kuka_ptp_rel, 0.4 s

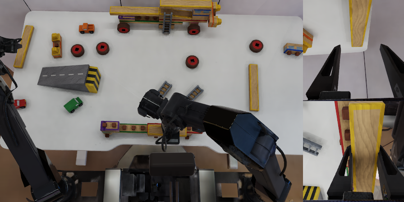R joints 59 123 -87 53 0 149, 181 -29 104, 0 0 -100, -100 1 0, 31. L joints 28 152 -135 48 -16 -150, 510 552 86, 50 -5 -87, 10 100 0, 55. Camera -1 33 954, 32 0 -95, 0 -100 0

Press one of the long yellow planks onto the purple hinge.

R: PTP_REL {A1 -2.03, A2 1.60, A3 -1.36, A4 -0.34, A5 0.05, A6 -1.97}
R: GRIP(0.0)
L: PTP_REL {A1 -0.50, A2 2.54, A3 4.33, A4 -7.04, A5 0.22, A6 -0.50}
L: GRIP(55.7)
